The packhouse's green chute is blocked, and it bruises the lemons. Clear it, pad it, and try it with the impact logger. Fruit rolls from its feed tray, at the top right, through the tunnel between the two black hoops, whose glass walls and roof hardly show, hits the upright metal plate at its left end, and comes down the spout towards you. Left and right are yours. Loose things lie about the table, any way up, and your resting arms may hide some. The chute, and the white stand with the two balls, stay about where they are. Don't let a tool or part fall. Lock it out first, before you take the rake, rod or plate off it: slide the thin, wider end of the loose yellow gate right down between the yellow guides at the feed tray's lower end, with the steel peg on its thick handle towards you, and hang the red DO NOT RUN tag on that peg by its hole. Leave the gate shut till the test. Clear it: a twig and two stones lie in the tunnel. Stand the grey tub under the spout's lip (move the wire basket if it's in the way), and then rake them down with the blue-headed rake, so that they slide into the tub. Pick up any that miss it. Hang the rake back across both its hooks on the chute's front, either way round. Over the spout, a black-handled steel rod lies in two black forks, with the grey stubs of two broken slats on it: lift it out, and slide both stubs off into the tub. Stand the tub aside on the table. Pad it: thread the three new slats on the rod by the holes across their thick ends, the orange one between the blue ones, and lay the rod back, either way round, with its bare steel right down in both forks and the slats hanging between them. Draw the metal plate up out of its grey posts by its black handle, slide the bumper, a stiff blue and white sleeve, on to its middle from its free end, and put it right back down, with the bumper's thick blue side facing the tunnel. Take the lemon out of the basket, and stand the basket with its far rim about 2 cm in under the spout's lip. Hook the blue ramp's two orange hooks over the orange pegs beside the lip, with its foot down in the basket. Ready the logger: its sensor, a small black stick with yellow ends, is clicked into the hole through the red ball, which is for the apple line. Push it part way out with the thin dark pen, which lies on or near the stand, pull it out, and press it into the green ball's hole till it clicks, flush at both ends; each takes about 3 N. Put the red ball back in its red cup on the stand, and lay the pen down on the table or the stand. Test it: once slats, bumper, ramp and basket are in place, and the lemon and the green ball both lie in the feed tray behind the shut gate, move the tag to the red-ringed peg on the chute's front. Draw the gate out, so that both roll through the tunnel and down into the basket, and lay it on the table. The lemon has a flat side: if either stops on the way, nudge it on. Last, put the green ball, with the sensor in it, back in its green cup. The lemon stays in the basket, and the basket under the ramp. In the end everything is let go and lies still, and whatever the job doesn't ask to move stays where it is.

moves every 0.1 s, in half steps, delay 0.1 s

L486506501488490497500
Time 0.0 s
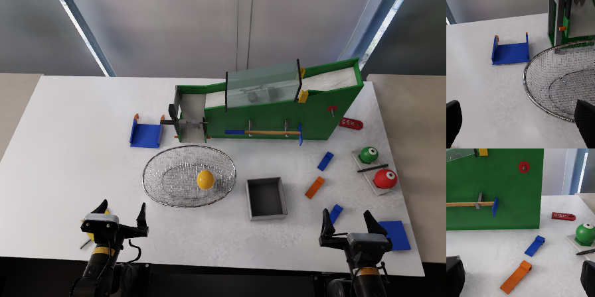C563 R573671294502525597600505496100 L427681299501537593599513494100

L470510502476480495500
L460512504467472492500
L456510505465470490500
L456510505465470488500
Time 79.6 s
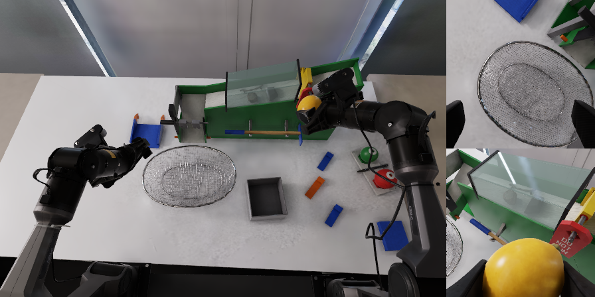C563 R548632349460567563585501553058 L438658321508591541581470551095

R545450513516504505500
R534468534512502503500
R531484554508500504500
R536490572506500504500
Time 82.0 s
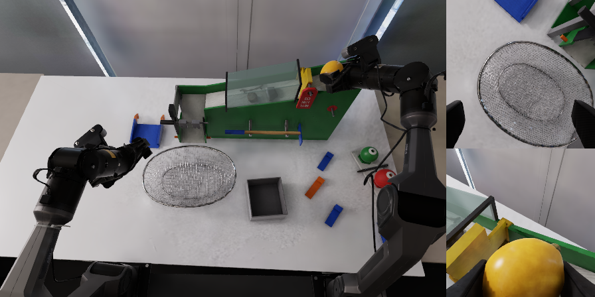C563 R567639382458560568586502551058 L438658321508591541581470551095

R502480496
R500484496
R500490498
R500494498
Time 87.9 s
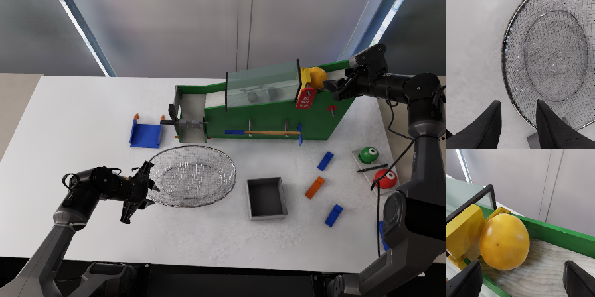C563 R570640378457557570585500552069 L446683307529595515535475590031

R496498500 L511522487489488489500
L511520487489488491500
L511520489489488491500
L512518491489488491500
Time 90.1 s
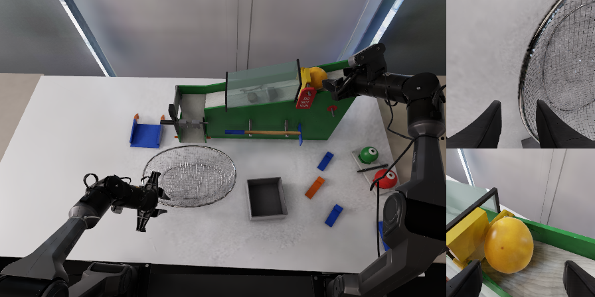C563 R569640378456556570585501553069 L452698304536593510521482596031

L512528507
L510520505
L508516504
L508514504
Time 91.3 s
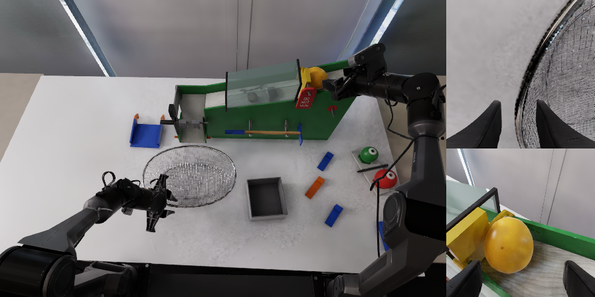C563 R569640378456556570585501553069 L454705306536593510521482596031

L500500500502502502470
L500500500502502502470
L500500500502500500484
L498504494496496500493
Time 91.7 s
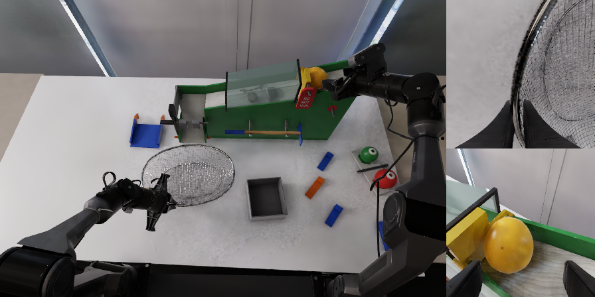C563 R569640378456556570585501553069 L455704307536593513524478595008

L498504492494496500493
L500504492494496498493
L500504492496496498493
L500504492
L500504492
L500502494
L500502494
L500502494
L500502494
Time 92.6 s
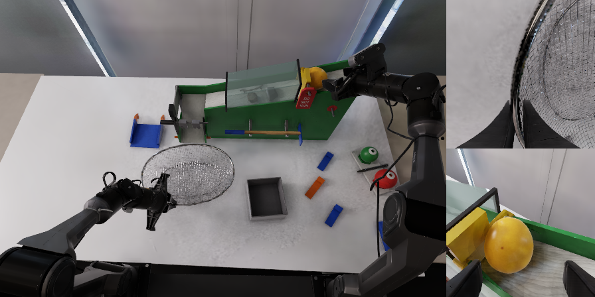C563 R569640378456556570585501553069 L455704307536593513523478595008

L500502496
hold
hold
L476476493498492500493
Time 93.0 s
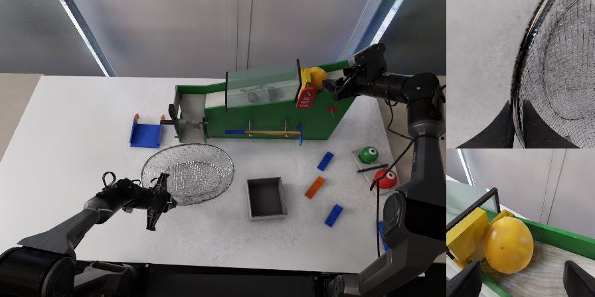C563 R569640378456556570585501553069 L455704307536592513522478595008

L449454491498482500493
L431448486500478502494
L423452485500480504494
L425458490504484506495
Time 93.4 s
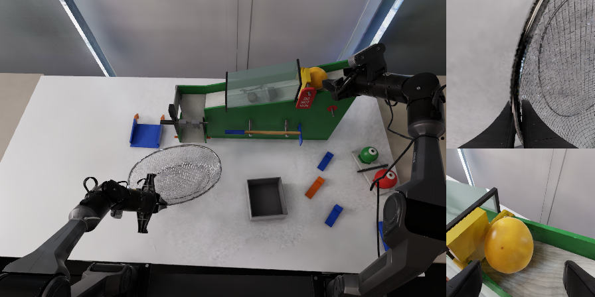C563 R569640378456556570585501553069 L444697303535592514504484599006

L420466497508486506495
L414474501510486507495
L412476505515488509495
L412490507515490511495
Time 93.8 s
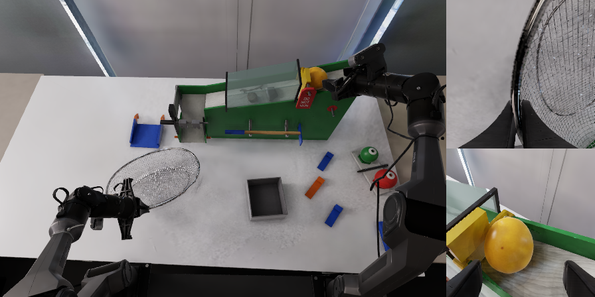C563 R569640378456556570585501553069 L431696300534592517486488598006

L408504507515490513495
L410512509515490513495
L435506512513498513495
L443510511513498513495
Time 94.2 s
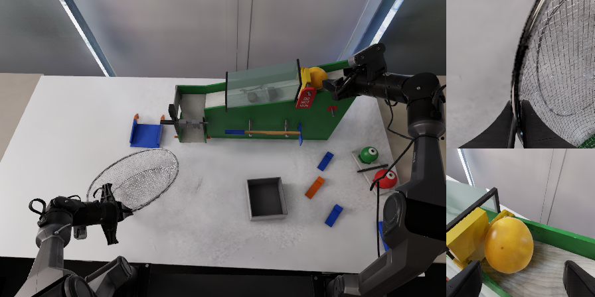C563 R569640378456556570585501553069 L421697299531592523477484596006

L444514509511498513495
L442518509509496513495
L446518507507496514495
L450516507505496512495
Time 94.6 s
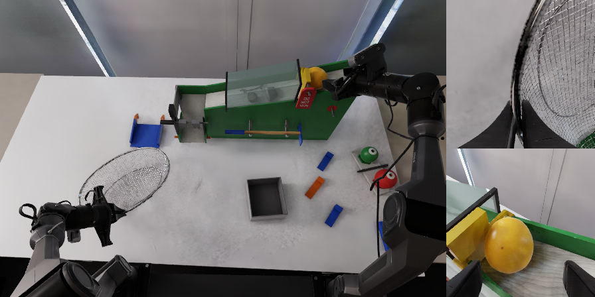C563 R569640378456556570585501553069 L416699299530592526473482595006

L458514505503498512495
L464512504503500510495
L472516506503500510495
L476520505501500510495
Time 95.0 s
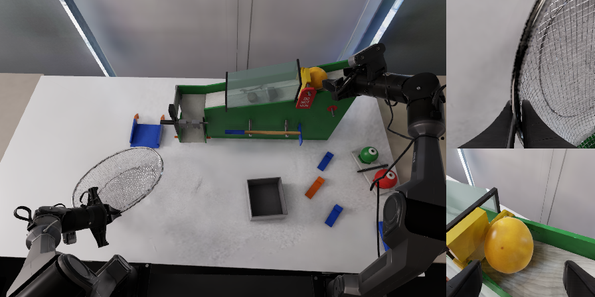C563 R569640378456556570585501553069 L412700299528592528472480594007

L482524503500502508495
L484522501500502508495
L486518501498504508495
L490514499498504506495
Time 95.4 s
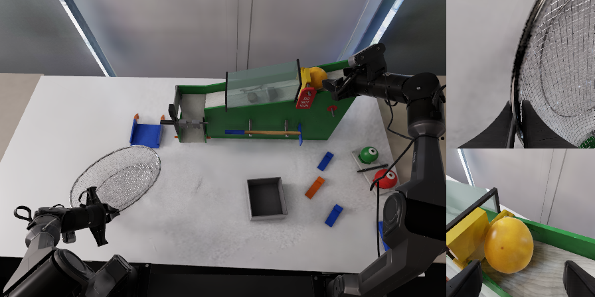C563 R569640378456556570585501553069 L411702300526592530471478593007

L490512499498502506517
L490510499498502506517
L488506501498506508512
L479494513507510514500
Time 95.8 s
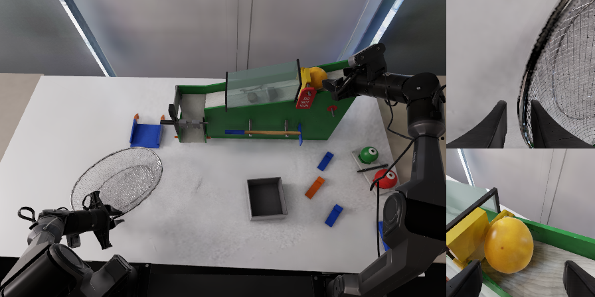C563 R569640378456556570585501553069 L413705297529592525467485593022

L479492515507510512500
L485492515507508510500
L489492511506506506500
L494496506504504504500
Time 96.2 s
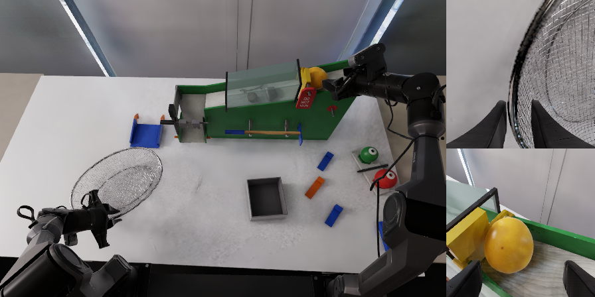C563 R569640378456556570585501553069 L411705298526593526471482594022

L498496504
L498496502
hold
hold
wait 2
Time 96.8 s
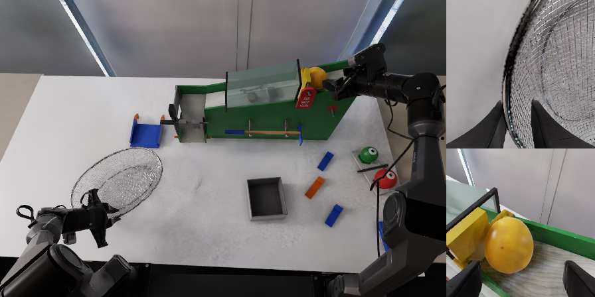C563 R569640378456556570585501553069 L410704299526593527473480594022

hold
R494502470496502498460 L496486496
R487504443494504498460 L491470490
R485504425492508496469 L489462487500498500500
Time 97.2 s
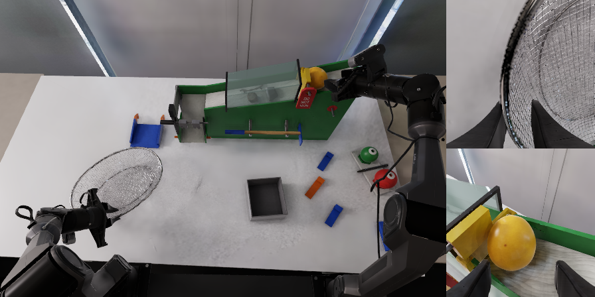C563 R568640374456558569585503552035 L409702299525593528473479594022

R487506419494510496488 L491458483
R489510419492512494500 L491458483
R491514422492512494500 L493460482
R489524424492512494500 L497476486
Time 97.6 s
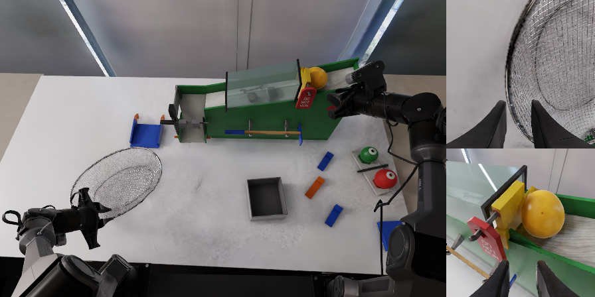C563 R564641358461562568588503548023 L407695297524593529472478594022

R488534427490514495500 L501490490
R486542431490514495500 L502498494
R484550437490516495500 L502500496
R484554439490516495500
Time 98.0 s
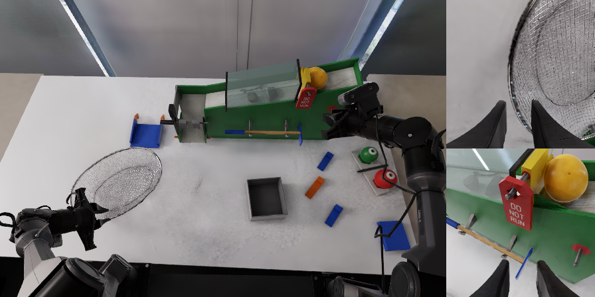C563 R561646347465566567590504543023 L407694296525593528472479594022

R485556443490516495500
R483560447488516495500
R481564449490516493500
R481564451490516493500
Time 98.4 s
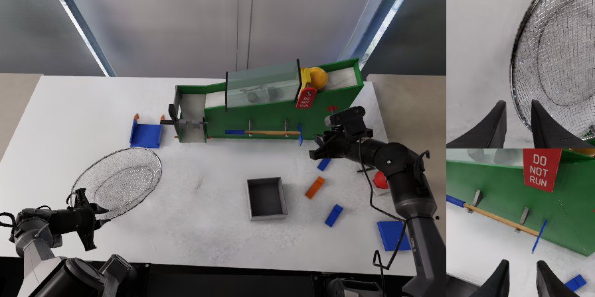C563 R556656337472572564593506535023 L407694296525593528472480594022

R483564453490516495500
R483564455490516495500
R481564457490516495500
R479566457490516495500
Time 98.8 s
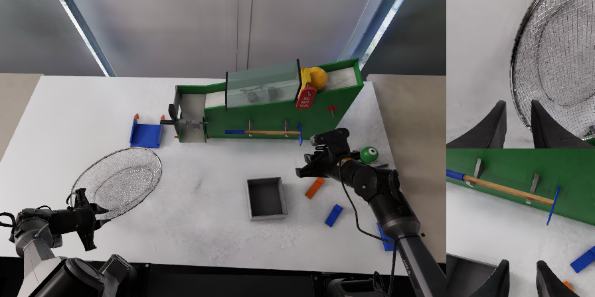C563 R551667328478577560596506527023 L407694296525593528472480594022

R479564457492516492500
R479564457492516492500
R479564457492516494500
R479564457492516494500
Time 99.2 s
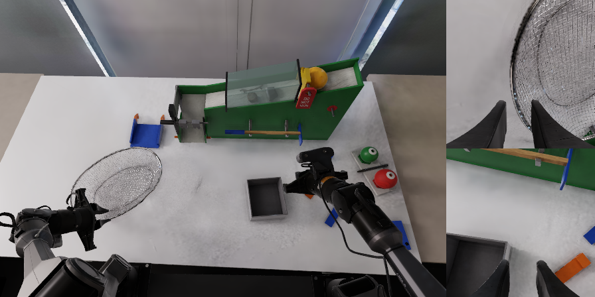C563 R547678320486582555598504519023 L407694296525593528472480594022

R480560459492514494500
R486542473496510496500
R489536479496508496500
R489536481496506496500
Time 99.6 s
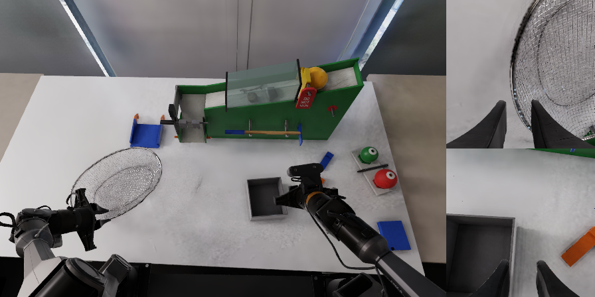C563 R544685313491584553599503512023 L407694296525593528472480594022

R489538481494504496500
R491536483494504494500
R493532486496502494500
R495528488496502494500
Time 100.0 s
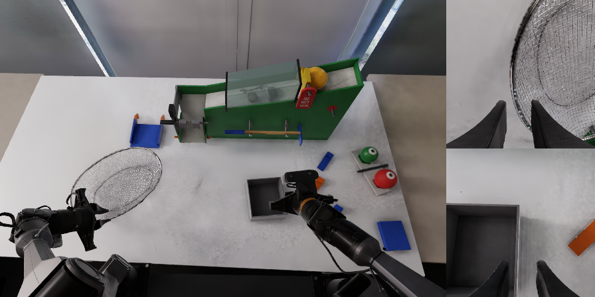C563 R542690310493586551600503508023 L407694296525593528472480594022

R499526490496502494500
R499524490496502494500
R499524490496502494500
R501524490496502494500
